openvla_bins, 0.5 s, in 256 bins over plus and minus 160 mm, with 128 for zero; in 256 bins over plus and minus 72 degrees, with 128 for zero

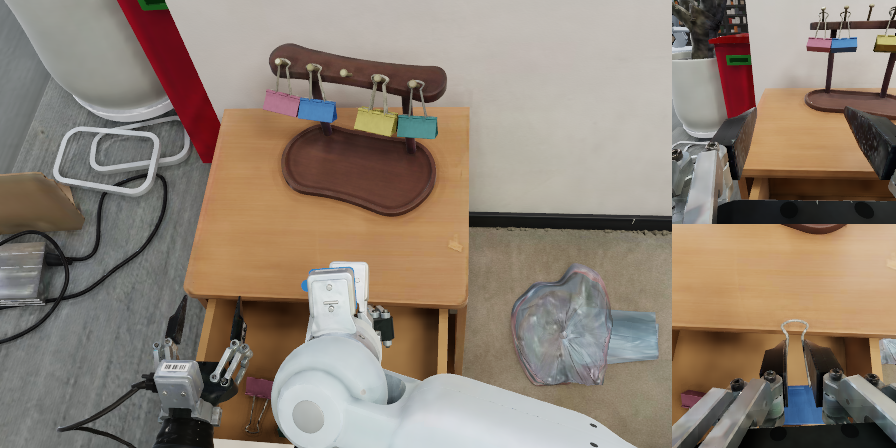R 30 106 853, 12 -12 99, 99 -6 -13, 15. L -151 96 818, 7 -85 52, 99 -1 -15, 67. Camera 1285, -13 -49 -86

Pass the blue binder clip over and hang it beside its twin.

146 56 112 151 129 130 0 217 124 122 128 128 128 172
